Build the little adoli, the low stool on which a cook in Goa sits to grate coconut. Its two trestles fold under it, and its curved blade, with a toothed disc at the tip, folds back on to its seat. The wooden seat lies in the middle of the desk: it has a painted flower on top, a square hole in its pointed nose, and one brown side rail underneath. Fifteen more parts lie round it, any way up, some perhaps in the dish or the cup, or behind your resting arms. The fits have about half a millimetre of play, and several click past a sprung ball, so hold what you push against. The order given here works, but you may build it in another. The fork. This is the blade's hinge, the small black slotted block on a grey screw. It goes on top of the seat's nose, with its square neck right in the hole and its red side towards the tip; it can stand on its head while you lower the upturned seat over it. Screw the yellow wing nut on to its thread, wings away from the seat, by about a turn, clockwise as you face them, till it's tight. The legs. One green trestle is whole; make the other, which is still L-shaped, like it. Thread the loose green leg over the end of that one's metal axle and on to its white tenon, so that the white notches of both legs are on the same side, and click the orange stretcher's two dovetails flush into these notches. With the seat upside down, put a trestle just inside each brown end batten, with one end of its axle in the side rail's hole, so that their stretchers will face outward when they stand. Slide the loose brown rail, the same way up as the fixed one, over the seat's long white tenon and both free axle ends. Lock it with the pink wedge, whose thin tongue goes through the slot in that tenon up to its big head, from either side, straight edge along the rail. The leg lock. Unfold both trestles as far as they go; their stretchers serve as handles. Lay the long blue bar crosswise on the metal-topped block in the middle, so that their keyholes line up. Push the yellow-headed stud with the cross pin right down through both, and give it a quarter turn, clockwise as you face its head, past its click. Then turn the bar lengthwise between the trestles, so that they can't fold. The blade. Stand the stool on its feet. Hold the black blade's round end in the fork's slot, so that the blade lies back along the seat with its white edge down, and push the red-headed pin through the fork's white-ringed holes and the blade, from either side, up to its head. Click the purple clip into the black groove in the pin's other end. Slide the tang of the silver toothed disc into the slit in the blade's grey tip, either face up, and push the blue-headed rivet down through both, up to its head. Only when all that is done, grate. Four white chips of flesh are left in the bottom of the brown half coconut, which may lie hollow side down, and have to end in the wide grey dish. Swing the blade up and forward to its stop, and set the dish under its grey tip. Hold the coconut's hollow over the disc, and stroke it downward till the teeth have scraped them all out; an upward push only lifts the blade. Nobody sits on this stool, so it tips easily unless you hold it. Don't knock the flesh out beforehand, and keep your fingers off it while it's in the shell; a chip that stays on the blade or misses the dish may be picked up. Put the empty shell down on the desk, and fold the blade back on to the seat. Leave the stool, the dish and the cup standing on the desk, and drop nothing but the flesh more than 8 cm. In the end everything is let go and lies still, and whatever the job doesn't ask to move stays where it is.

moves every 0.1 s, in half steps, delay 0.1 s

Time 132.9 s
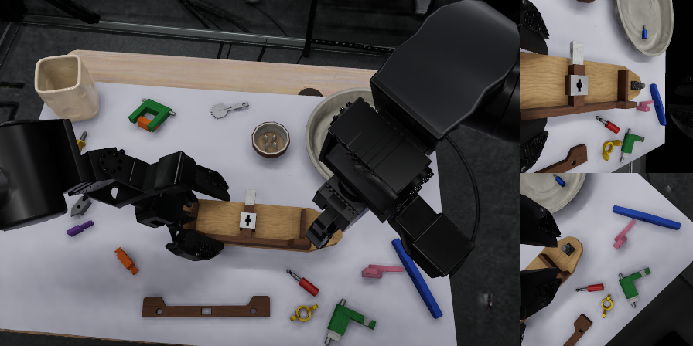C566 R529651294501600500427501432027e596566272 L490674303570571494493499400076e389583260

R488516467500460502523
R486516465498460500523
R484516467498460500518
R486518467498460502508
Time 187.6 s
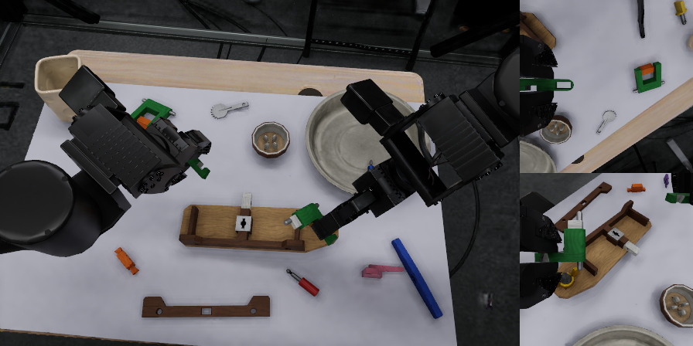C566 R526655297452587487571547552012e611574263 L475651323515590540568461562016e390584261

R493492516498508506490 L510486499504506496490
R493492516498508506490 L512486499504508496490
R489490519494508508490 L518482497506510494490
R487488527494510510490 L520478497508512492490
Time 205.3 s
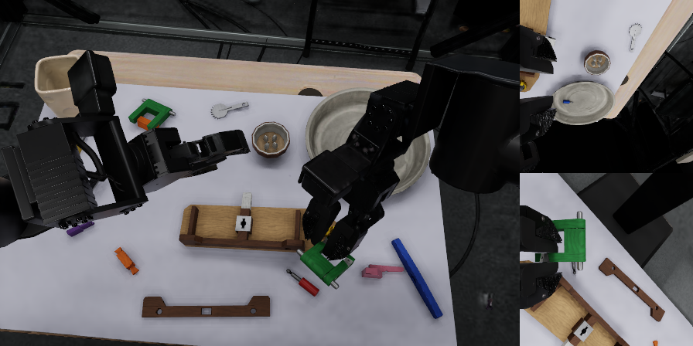C566 R525656288474587459431513571012e608577265 L492633317558569544573433509030e380583245

R502504492502492500490
R500502496
hold
hold
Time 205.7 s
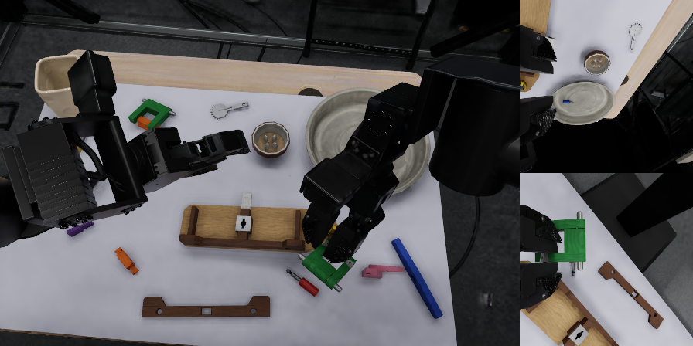C566 R526657287476588459428512568012e609577265 L492633317558569544573433509030e380583245

hold
R504506490506484502490 L500498500
R507508482512468503490
R507508474514464505490
R507508476514464505490
R507508478512464505490
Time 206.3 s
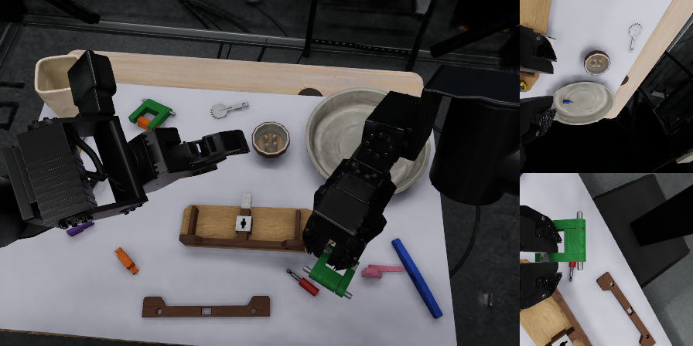C566 R527658284483591463413503549012e609578264 L492633317558569544573433509030e380583245

R507508476512462505490
R507508476510462504490
R507508476510462504490e502518498
R507510478512464505490e502518498
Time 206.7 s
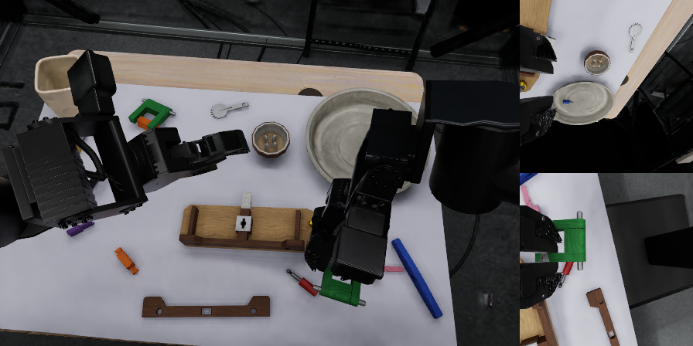C566 R529660280489594467404498527012e610578264 L492633317558569544573433509030e380583245

R503508476510464504490
R503508478510462504490
R505510478512462505490
R505512476512464505490
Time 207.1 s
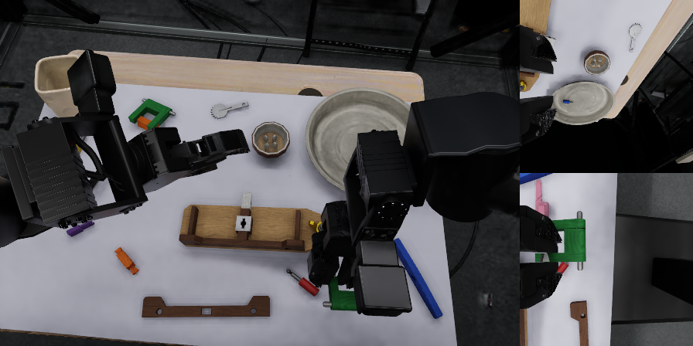C566 R530662276494596473400494499012e610580264 L492633317558569544573433509030e380583245

R505512476510464504490
R505512476510462504490
R505512476510462504490e498518500
R505512476510462502490e498520500
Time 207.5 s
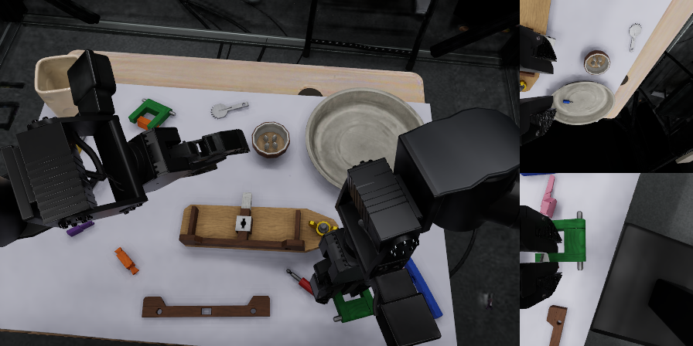C566 R532664272498598480404492472012e609581264 L492633317558569544573433509030e380583245

R503512476510462502490
R503512476510462502490
R503512476508462504490
R503512478508462504490
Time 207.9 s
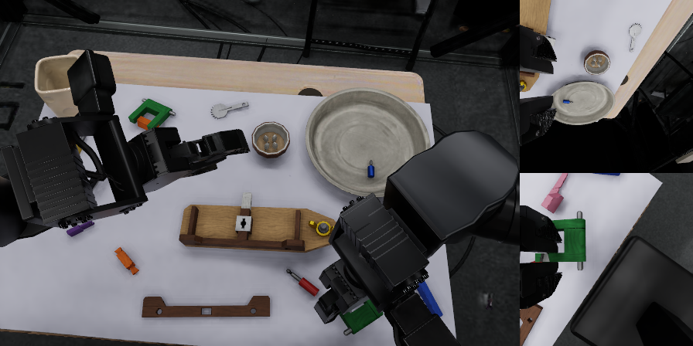C566 R533668267501599488418494443012e609584264 L492633317558569544573433509030e380583245

R503512480510464502490
R501508484506478502490
R501508484504480502490
R503510486506476502490
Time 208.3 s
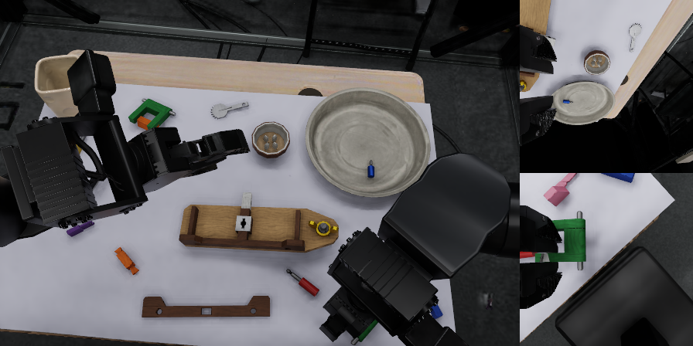C566 R534670264501600494430496429012e608585265 L492633317558569544573433509030e380583245

R501510484506474502490
R499510488504482500490
R498510492502490500490
R500512494502492500490e500520496
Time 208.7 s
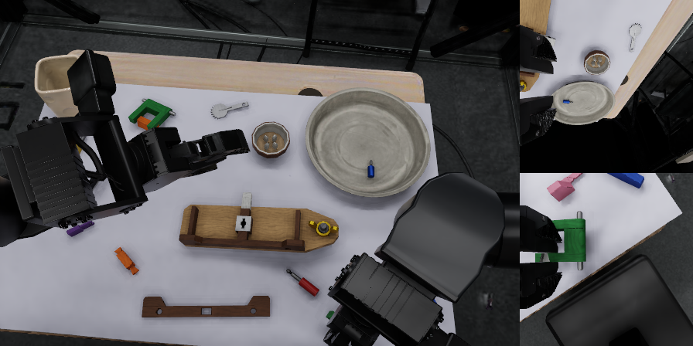C566 R535672262501600498441499420012e607587265 L492633317558569544573433509030e380583245

R500512494500492502490e500522496
R498510494500494502490
R500506498
R500506500
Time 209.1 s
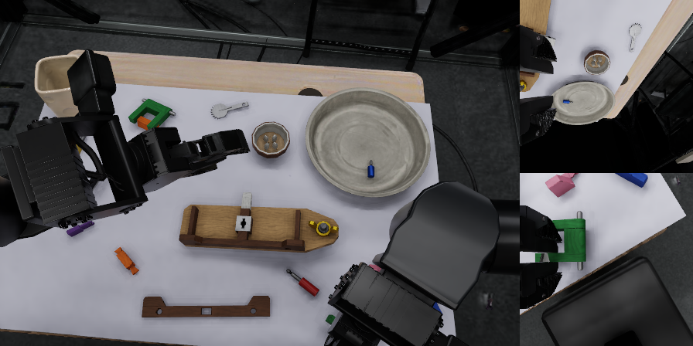C566 R535674261501600498444499417012e607590265 L492633317558569544573433509030e380583245

R500506500
R498508500
R498508500
R500508500
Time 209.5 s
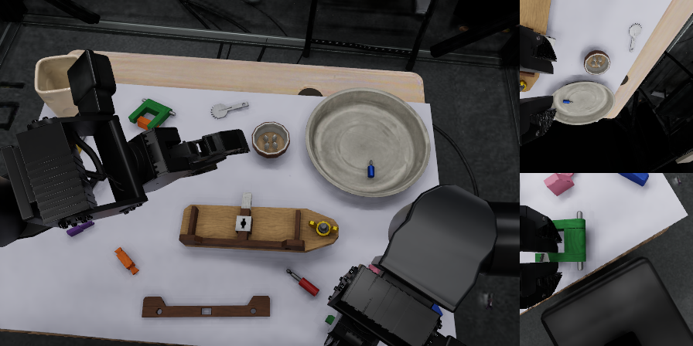C566 R535675261501600498445499417012e607591264 L492633317558569544573433509030e380583245

R500508500
R500510500
R500510500
R500508498
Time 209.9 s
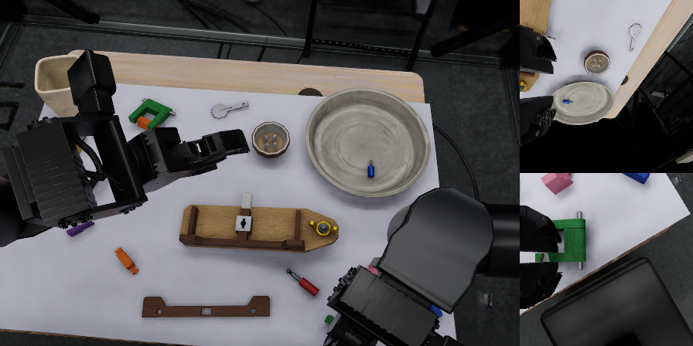C566 R535677261501600499445499417012e607592264 L492633317558569544573433509030e380583245

R498508498
R498508500
R498506500
hold
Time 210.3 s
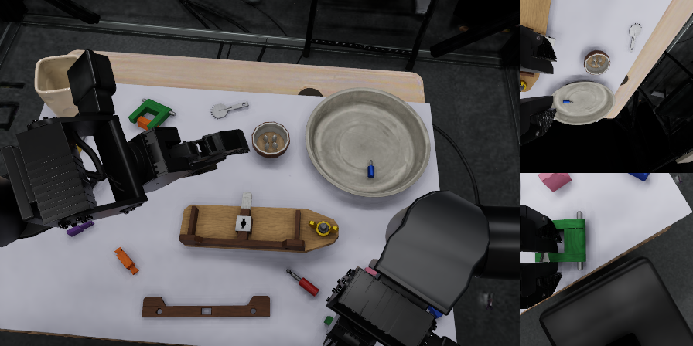C566 R535678261501600498445499417012e607593264 L492633317558569544573433509030e380583245

hold
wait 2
R500504500
R500508500
R500510500
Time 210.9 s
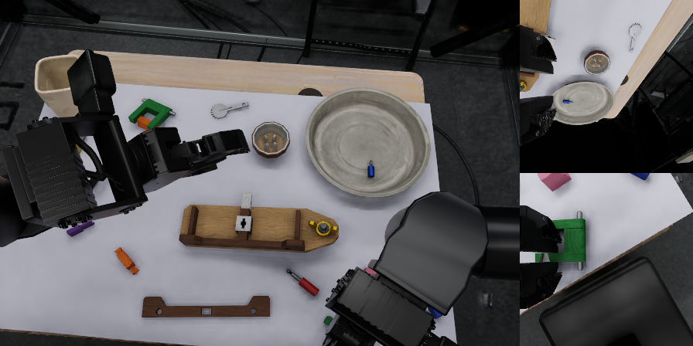C566 R535679261501600498445499417012e607593264 L492633317558569544573433509030e380583245

R500510500502500500490
R502506500
hold
hold
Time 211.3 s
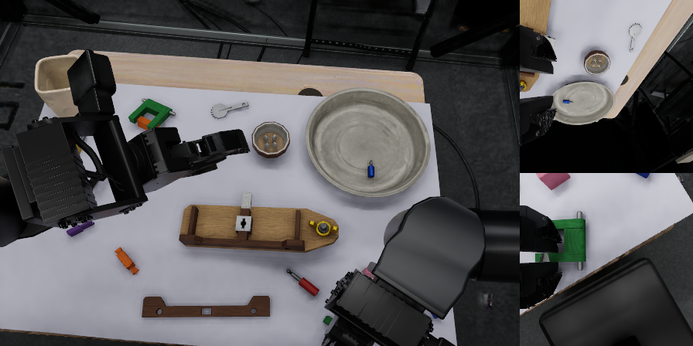C566 R535681261501600499445500417012e607594264 L492633317558569544573433509030e380583245

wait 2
R500502498500500500516
R500502498500500500516
R502500498500500500514
R500498500500500500507
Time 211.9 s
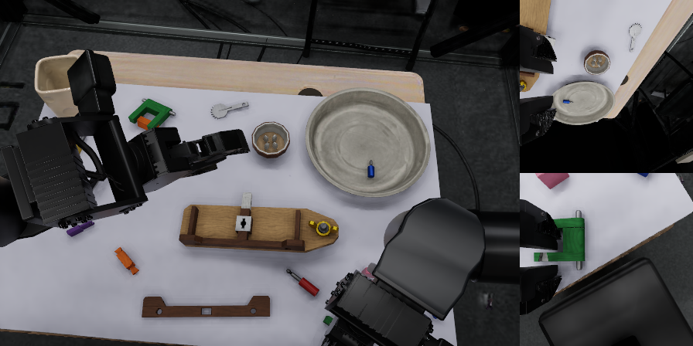C566 R535681261501600499445500417025e607595264 L492633317558569544573433509030e380583245

hold
hold
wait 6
L490506496496492496500
L482512491490484494500
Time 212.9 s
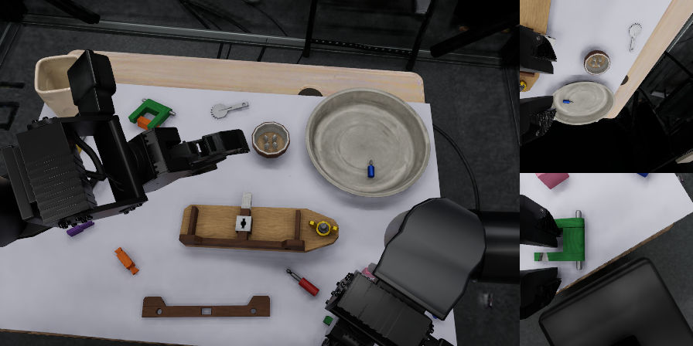C566 R535681261501600499445500417027e607594264 L491633317558569545573432510030e380583245

L479520487486480493500
L485518487490486496500
L483518487490486494500
L481518487488482491500
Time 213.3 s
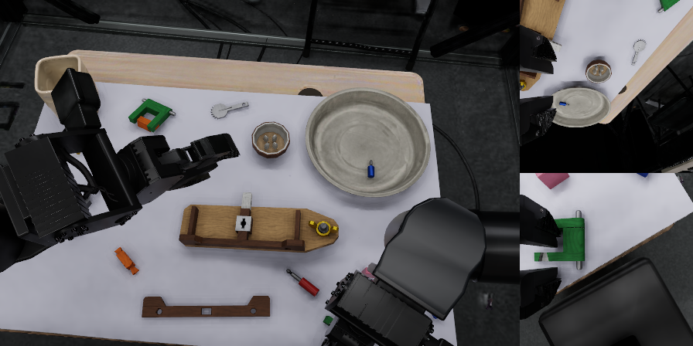C566 R535681261501600499445500417027e607594264 L487636315555569547567430524030e378583240

L479522485486480493500
L485516487488486495500
L485516487490488494500
L481518487488484493500
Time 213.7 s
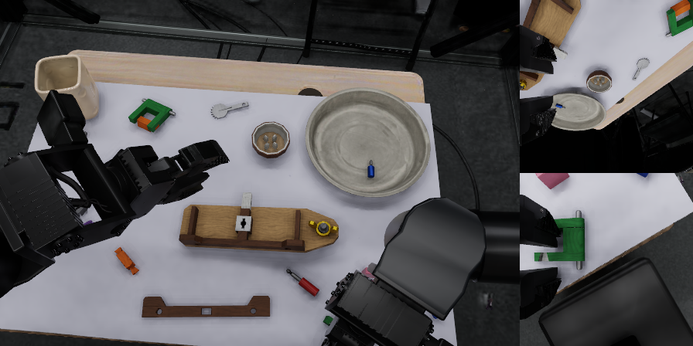C566 R535681261501600499445500417027e607594264 L484638313554570547561429536030e377583237

L477522485486480493500
L485516489490486496500
L485516487490486494526
L481518487488482493526
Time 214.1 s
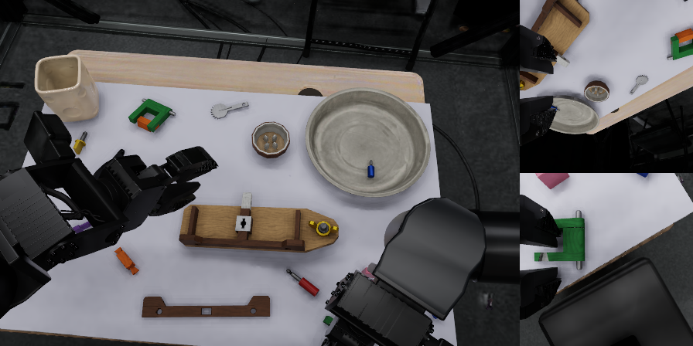C566 R535681261501600499445500417027e607594264 L481641311551571548553430547032e376583234

L477522485486480493520
L485516487488486493508
L485516487488486493500
L481518489488482493500
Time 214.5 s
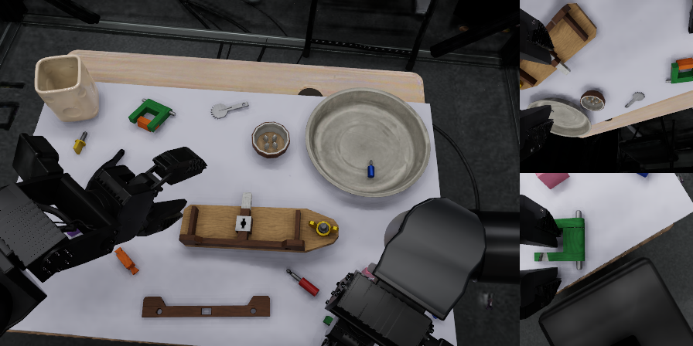C566 R535681261501600499445500417027e607594264 L477644308549573548543432559055e375583231

L479520485488482493500
L483516487490486496500
L483516487490486496500
L481520487494484498500
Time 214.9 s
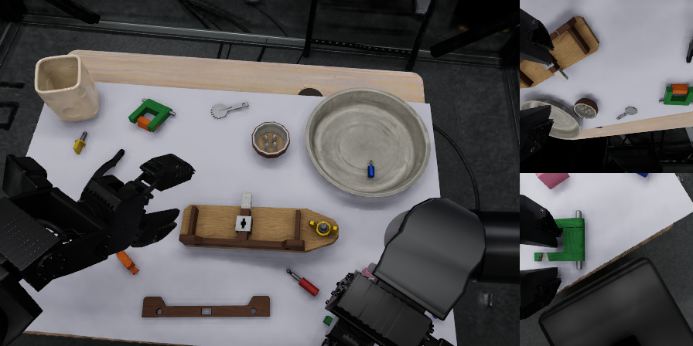C566 R535681261501600499445500417027e607594264 L473647306547574549533434568055e374583228

L487516489496490500500
L496508492
hold
hold
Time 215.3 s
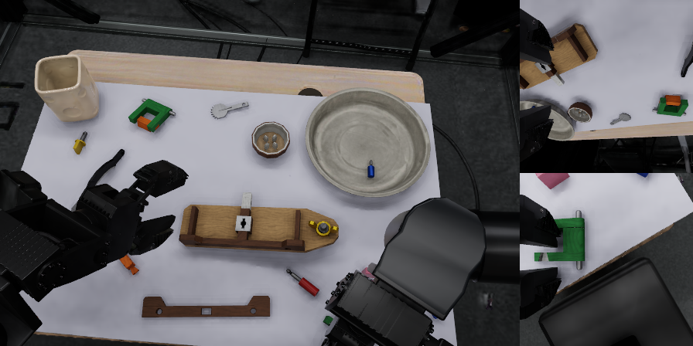C566 R535681261501600499445500417027e607594264 L471649305544575550529436571055e374583227

hold
hold
L488510493500494498500
L490510494500494498500
L494508496
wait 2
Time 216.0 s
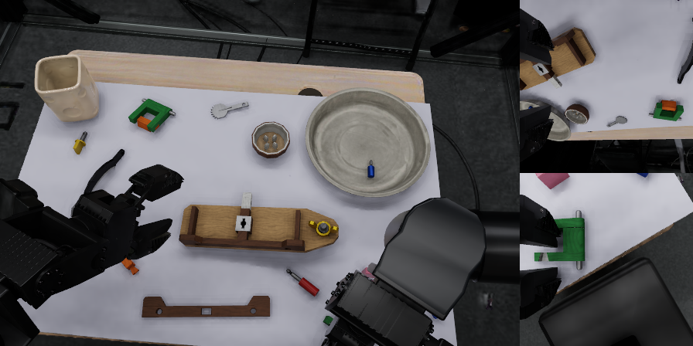C566 R535681261501600499445500417027e607594264 L470650304544574551527435571055e374583225

hold
L490508494498494498500
L492506494494492496500
L487510489492490494500
L494502498490490494500
L490504496486484493500e505558478
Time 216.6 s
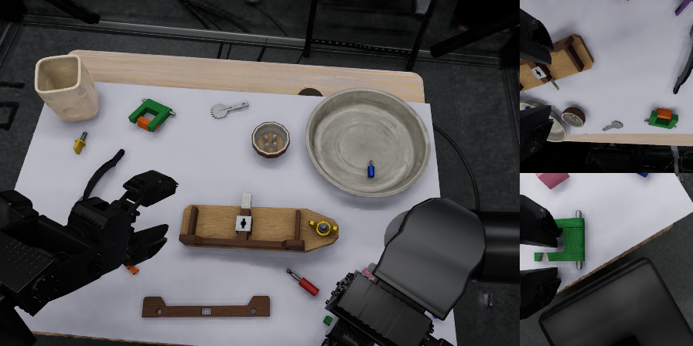C566 R535681261501600499445500417027e607594264 L467652302543575551522437574055e374585222

L486506495484480491500e507568474
L487510489485476487500e510574466
L491510488485476485500e514572465
L489512487487480487500
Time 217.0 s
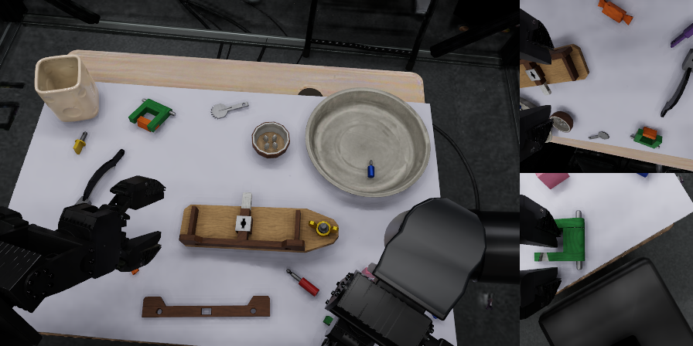C566 R535681261501600499445500417027e607594264 L463655299540578548506445583055e375596215

L482510491489480489500
L481514487486480491500
L481514487486482491500e522554465
L481514487488482491500e526560461
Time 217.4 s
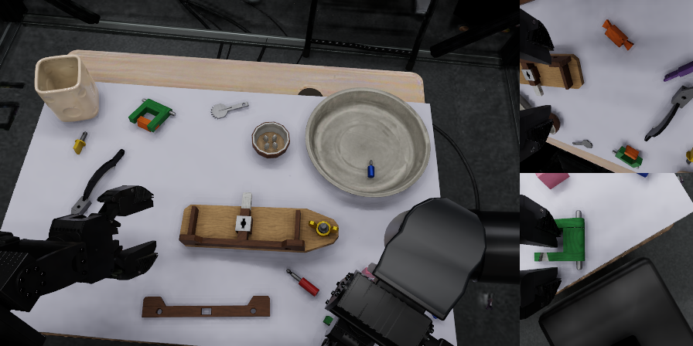C566 R535681261501600499445500417027e607594264 L460658297539579547493452588055e377603210

L481514489489478489500
L481514489486480491500
L481514487486482491500
L478512491488480491500e532550470
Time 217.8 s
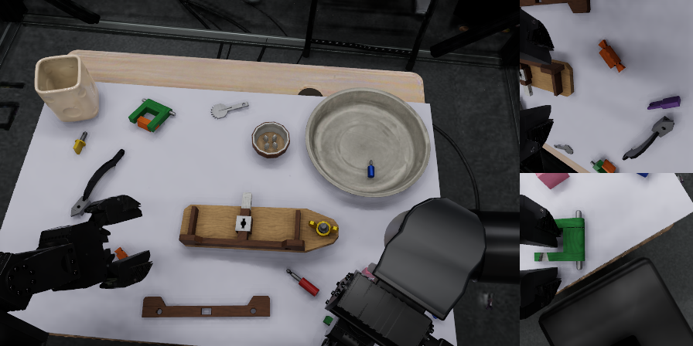C566 R535681261501600499445500417027e607594264 L455661294538582544476463590055e383614203

L477514489486478491500e538554468
L483514489487480489500
L481514489489480489500
L478514491488480491500
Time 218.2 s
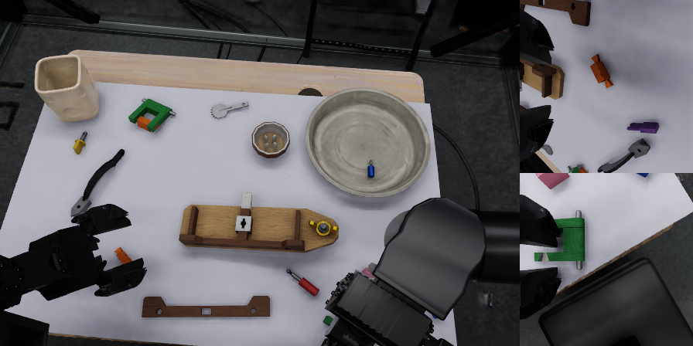C566 R535681261501600499445500417027e607594264 L451664292537583542461473588055e388622198

L481514489488482493500e531534486
L482510493490484494500e533536486
L488510493490486494500
L486508493492488494500
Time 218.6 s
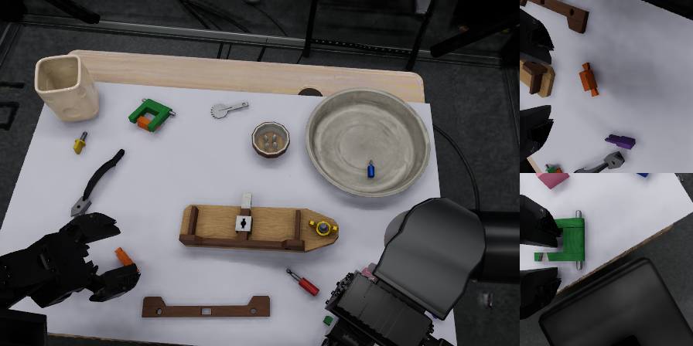C566 R535681261501600499445500417027e607594264 L448667289536585539450483585055e393627195

L488508493492490494500e523522489
L486508493492488496500e524522491
L490508498494490496500
L492506496494492496500
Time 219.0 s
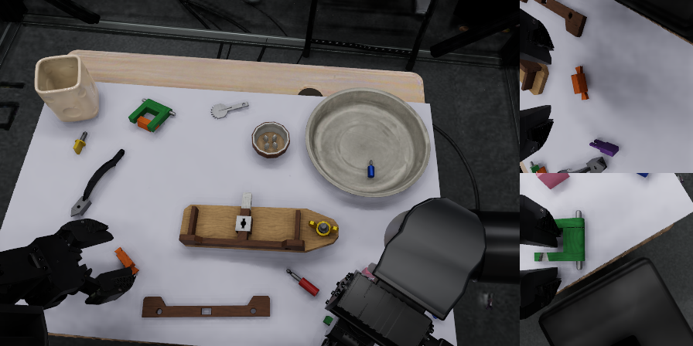C566 R535681261501600499445500417027e607594264 L446669288536585537444488582055e396630194

L490506498496492496500
L492502500498494498500
L492504496496494498500
L492504496496494498500
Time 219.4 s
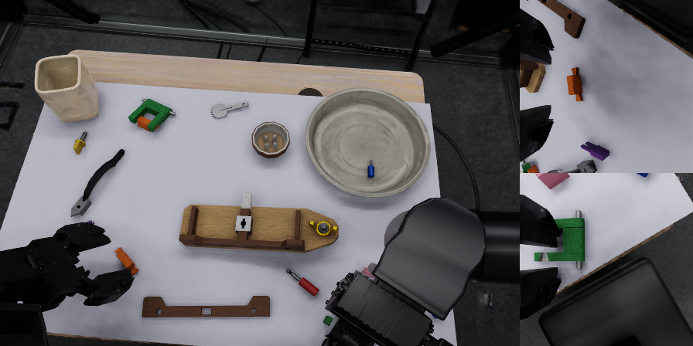C566 R535681261501600499445500417027e607594264 L444670287537585537440492580055e398631193

L492502498496494498500
L494504498496494498500
L494502500496494498500
L494504498496494498500
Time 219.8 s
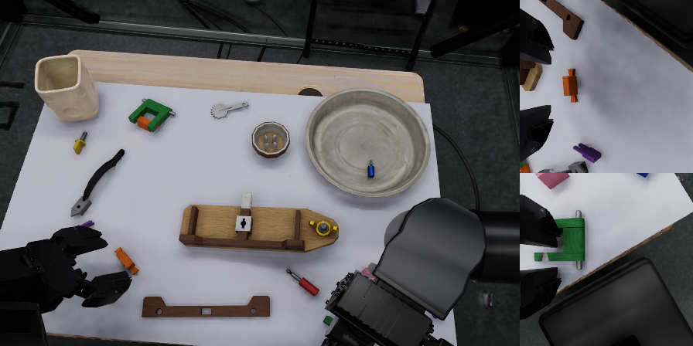C566 R535681261501600499445500417027e607594264 L443671286536586536436495577055e398632194

L494504498496494498500e508508496
L494504496496494496500
L494504498496494496500
L492504498496494498500
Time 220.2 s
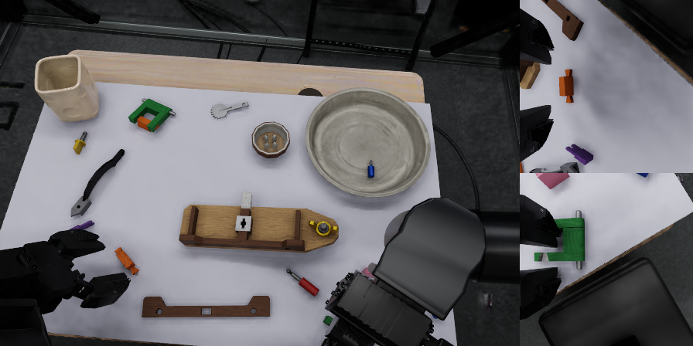C566 R535681261501600499445500417027e607594264 L442672286537586535434498575055e400633193

L492502498498494498500
L496500500
hold
hold
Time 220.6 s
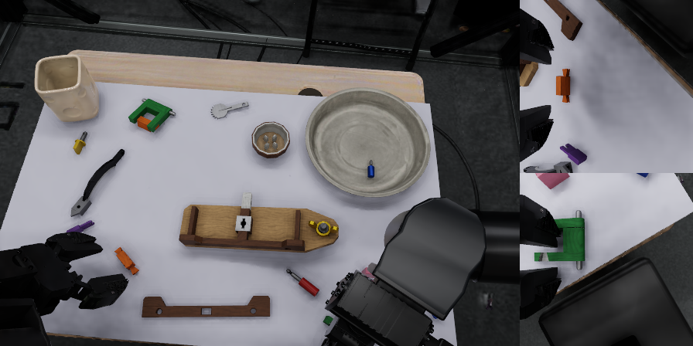C566 R535681261501600499445500417027e607594264 L441672285537586535432500573055e400633193

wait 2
L500506502500500500491
L502512504500500500491
L504516504500500498493
L506514504
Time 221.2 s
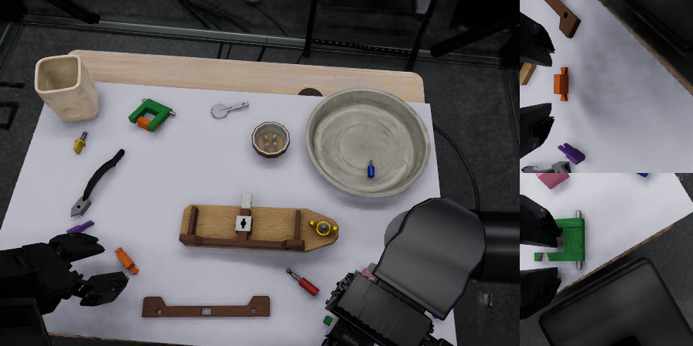C566 R535681261501600499445500417027e607594264 L441674286537586535431500573048e401634193

L504512504
L506510504
L506510502
L504510502
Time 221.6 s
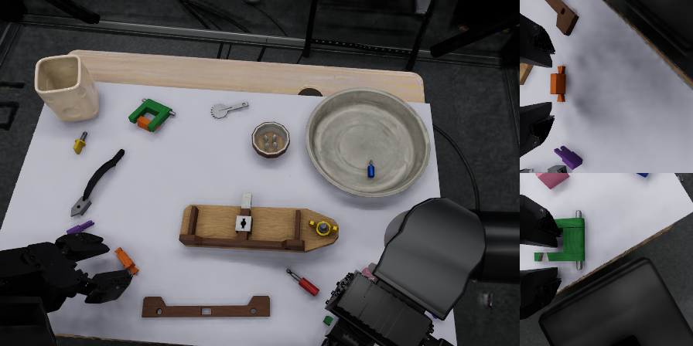C566 R535681261501600499445500417027e607594264 L442676287538586535431500573047e402635192

L504508502
L504508502
L504506502
L504508502
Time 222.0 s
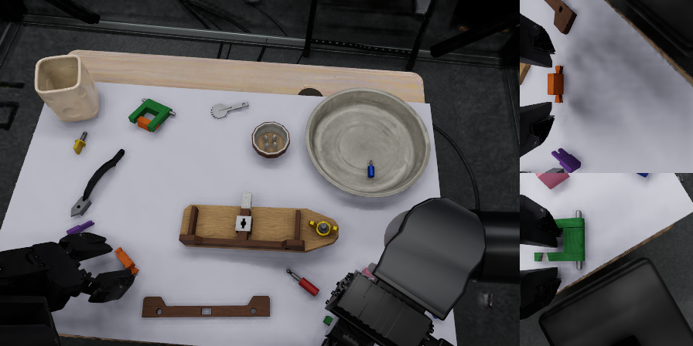C566 R535681261501600499445500417027e607594264 L442677287538586535431501573047e403635192

L506508504
L506508504
L504506504
L504506502
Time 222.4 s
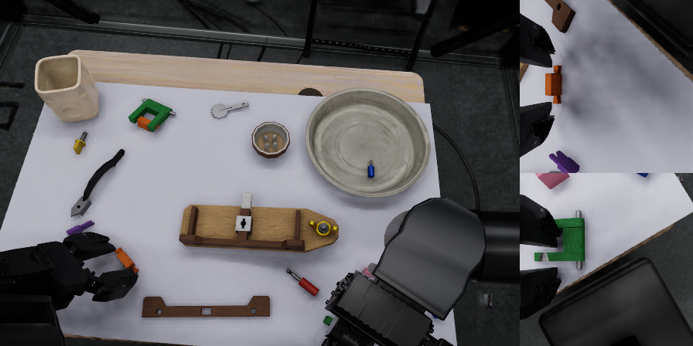C566 R535681261501600499445500417027e607594264 L443679288538586535431501573047e404636193

L504506502e512508497
L504506502e512508497
L504504502
hold
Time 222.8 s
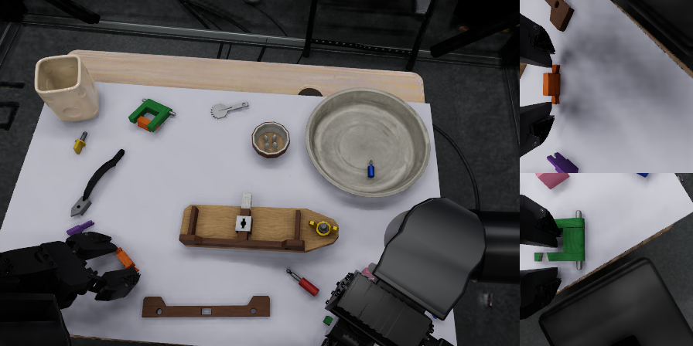C566 R535681261501600499445500417027e607594264 L444680288538586535431501573047e405637193

hold
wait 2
L500500500500500500460
L500500500500500500460
L500500500500500500462
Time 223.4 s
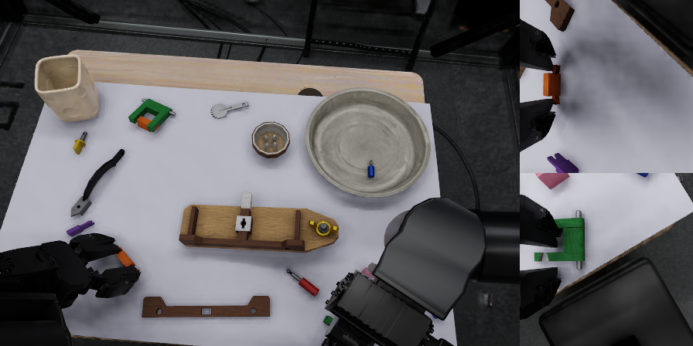C566 R535681261501600499445500417027e607594264 L444680288538586535432501573034e405637193

L500500500500500500471
L500500500500500500471
L500500500500500500471
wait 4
R504472500502500504500
R506444500504500506500
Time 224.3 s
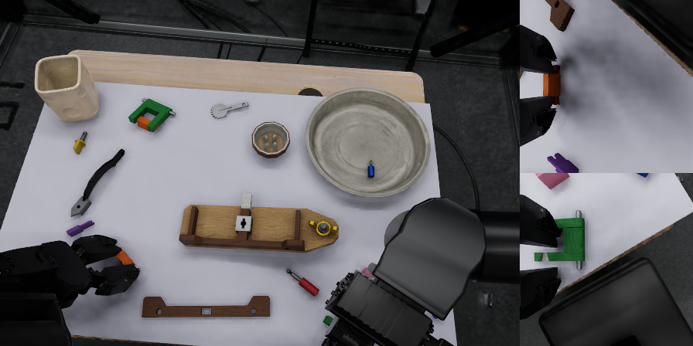C566 R535680261500600499445499417027e608594263 L444680288538586535432501573030e405637193

R514458503513500517500
R518488503519500525500
R523502489517500527500
R521502489517498529500
